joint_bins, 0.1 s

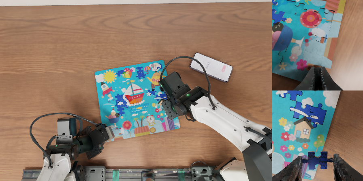R joints 35 90 48 -37 6 8, 252 -101 65, 23 3 -97, 42 -90 7, 41. L joints 2 55 4 -21 39 61, 138 157 20, 28 -60 -75, -90 -43 1, 0. Camera 27 30 890, 33 1 -95, 0 -100 -2

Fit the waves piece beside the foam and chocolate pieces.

136 135 136 125 129 140 102 128 128 128 128 128 128 0
